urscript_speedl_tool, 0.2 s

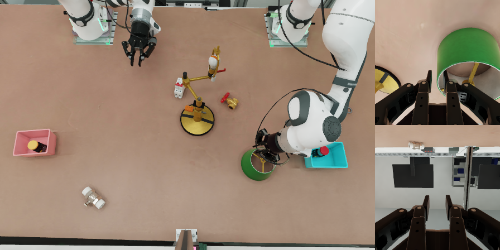R -213 814 565, -7 12 -99, 100 0 -7, 29. L 285 942 237, -31 95 8, 40 20 -89, 24. Camera 1027, 0 94 34, 100 0 0

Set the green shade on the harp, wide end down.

speedl(in_tool([0.000, 0.000, 0.000, 0.00, 0.00, 0.00]), a=5) # right
rq_move(171) # right
speedl(in_tool([0.000, 0.000, 0.000, 0.00, 0.00, 0.00]), a=5) # left
rq_move(185) # left
